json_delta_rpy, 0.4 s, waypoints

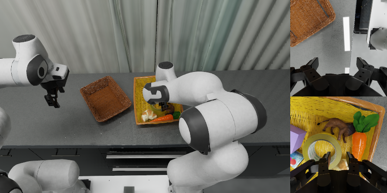R 418 -199 88, 0 0 -100, -97 -24 0, 37. L 330 304 304, -1 1 -100, -100 -1 1, 85. Camera -218 -88 982, 62 -1 -78, -4 -100 -1

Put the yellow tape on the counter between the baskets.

{"right": {"position": {"x": 0.0, "y": 4.2, "z": -21.6}, "rotation": {"roll": 0.4, "pitch": 0.3, "yaw": 0.0}, "grip": 0.44}}
